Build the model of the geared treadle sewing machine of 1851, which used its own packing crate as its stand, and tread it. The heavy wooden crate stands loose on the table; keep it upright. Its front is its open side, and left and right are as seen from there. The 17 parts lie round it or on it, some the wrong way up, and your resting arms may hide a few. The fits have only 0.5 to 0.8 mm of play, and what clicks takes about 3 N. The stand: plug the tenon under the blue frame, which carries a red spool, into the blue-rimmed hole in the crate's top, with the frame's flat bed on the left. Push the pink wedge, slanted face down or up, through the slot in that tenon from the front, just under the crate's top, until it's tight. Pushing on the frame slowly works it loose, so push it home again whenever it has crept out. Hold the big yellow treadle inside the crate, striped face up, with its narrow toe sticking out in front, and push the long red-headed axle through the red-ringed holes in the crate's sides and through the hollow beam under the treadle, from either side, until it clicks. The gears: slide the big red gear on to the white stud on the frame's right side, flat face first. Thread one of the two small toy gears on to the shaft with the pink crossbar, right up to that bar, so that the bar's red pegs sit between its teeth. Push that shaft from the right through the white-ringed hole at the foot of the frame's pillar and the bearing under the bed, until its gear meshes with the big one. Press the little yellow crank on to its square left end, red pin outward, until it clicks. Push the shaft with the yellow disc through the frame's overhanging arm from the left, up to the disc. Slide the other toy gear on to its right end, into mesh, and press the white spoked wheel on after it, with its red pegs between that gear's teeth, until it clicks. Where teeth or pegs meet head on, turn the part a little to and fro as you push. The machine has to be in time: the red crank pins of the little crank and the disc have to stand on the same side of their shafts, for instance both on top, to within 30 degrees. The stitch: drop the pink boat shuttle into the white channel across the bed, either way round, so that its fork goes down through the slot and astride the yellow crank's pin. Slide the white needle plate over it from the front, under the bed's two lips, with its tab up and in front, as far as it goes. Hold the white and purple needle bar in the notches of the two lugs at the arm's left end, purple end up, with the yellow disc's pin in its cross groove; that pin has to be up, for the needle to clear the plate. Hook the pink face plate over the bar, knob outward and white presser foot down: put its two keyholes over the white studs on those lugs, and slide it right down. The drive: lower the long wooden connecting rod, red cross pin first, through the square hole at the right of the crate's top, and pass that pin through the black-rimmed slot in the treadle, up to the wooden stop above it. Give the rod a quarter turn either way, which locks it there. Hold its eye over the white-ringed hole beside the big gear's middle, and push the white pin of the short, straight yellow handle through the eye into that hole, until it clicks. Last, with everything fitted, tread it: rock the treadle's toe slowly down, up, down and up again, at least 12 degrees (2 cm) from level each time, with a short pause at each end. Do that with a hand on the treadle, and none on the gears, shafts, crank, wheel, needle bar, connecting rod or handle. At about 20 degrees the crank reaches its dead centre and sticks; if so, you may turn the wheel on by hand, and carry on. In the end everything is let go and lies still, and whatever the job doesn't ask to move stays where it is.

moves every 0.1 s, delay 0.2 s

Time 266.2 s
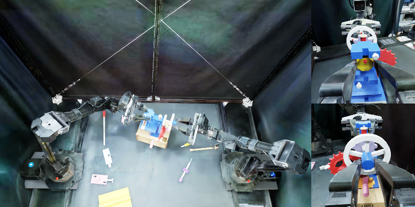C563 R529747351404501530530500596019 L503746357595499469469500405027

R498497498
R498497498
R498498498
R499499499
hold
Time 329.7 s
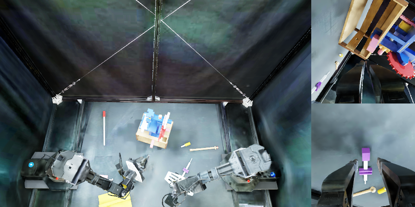C563 R542804293512597523414499552031 L500787321551524582468416544000

R505513502500500498500
R504512501
R505509501
R506507502
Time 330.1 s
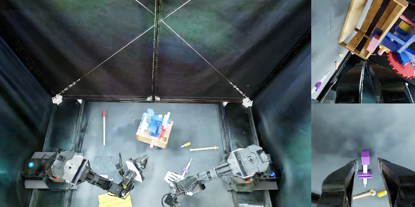C563 R542806293512597523414499551031 L500787321551524582468416544000

R506506503
R506505503
R506505503
R504504502
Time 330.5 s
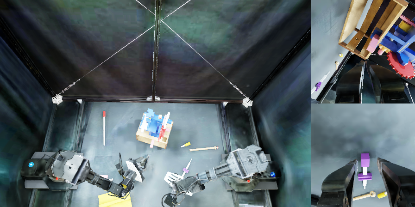C563 R542807293512597523414499551031 L500787321551524582468416544000

R502502501
R501501501
hold
hold
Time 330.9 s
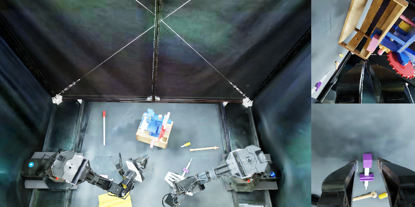C563 R543808294514596523414500551031 L500787321551524582468416544000

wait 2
R500500500500500500475
R500500500500500500475
R500500500500500500486
R500500500500500500494
R500500500500500500494
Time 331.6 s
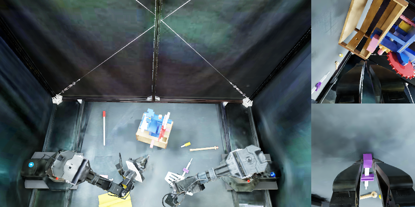C563 R543808294514596523414500551013 L500787321551524582468416544000

R500500500500500500494
R493482498498502503490
R485464495495503505490
R468446494490508510490
R455437494486513514490
R451434497484515516490
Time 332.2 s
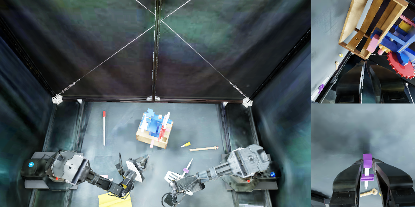C563 R542803293513597519416501554013 L500787321551524582468416544000

R451433499483515517490
R453430502483513518490
R455428503483512518490
R458426506483510519490
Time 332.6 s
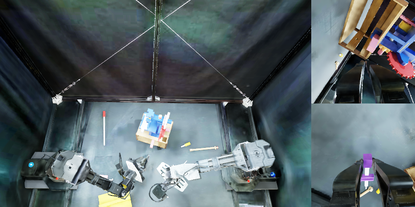C563 R527784292501600500427501569013 L500787321551524582468416544000

R460423507483509521490
R461422511483508524490
R461419512483507526490
R461420516482507529490
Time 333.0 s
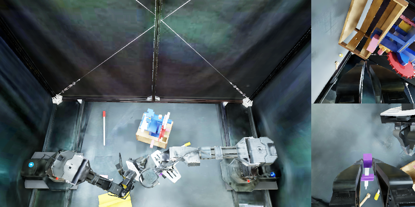C563 R513763294481596481437503578013 L500787321551524582468416544000

R463421520482507531490
R464429529483508532490
R465436535484510533490
R467446546487514533490
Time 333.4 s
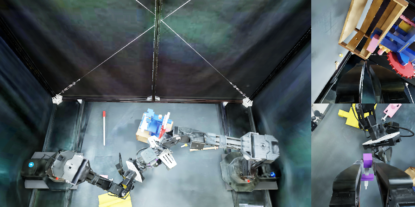C563 R501742301453580464443504582013 L500787321551524582468416544000

R470454555489518532490
R478466563492522528490
R485475569494524524490
R494481571496525520490
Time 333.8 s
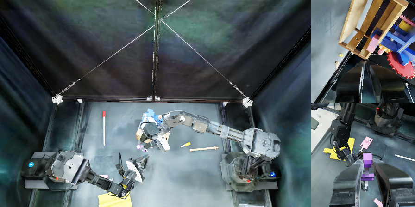C563 R488729317423552464457499590013 L500787321551524582468416544000

R502485572497526517490
R511490568498526513490
R517492565499525511490
R521497551499521507490
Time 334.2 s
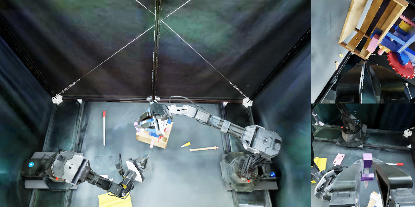C563 R485728343407534488486497599013 L500787321551524582468416544000

R523503540498517504490
R516498521499509503490
R508491507500504503490
R503488501501501503490
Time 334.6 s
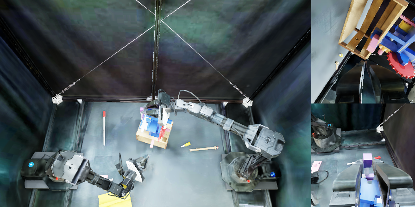C563 R491732360405529510510500599013 L500787321551524582468416544000

R502487499502500503490
R501487499502500503490
R501487499
R501488499
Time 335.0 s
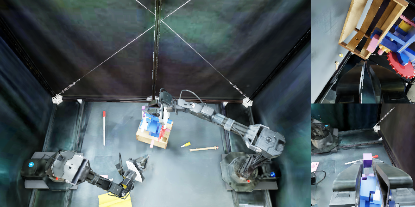C563 R492733362405528512512500599013 L500787321551524582468416544000

R501492500
R500495500
R500496500
R500497501
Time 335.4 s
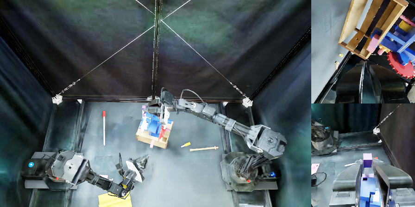C563 R493730361404527512512499599013 L500787321551524582468416544000

R500498500
R499498500
hold
hold
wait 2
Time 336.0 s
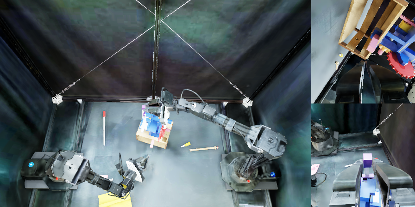C563 R493730361404526512512499599013 L500787321551524582468416544000

hold
R501500499500504499490
R501500498499508499490
R501501496499510499490
R501505492500510499490
R501508493500511498490
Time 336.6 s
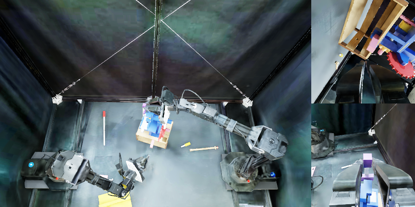C563 R493728363405526519519499598013 L500787321551524582468416544000

R502507494499511498490
R502507494499511498490
R503508495501509499490
R502507496503505499490
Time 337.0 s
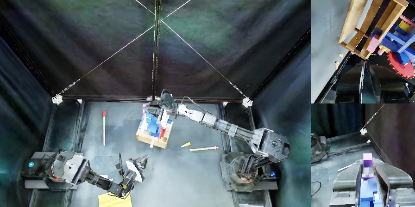C563 R494728362409526532533501594013 L500787321551524582468416544000

R501507496
R500506497
R500506497
R500507496
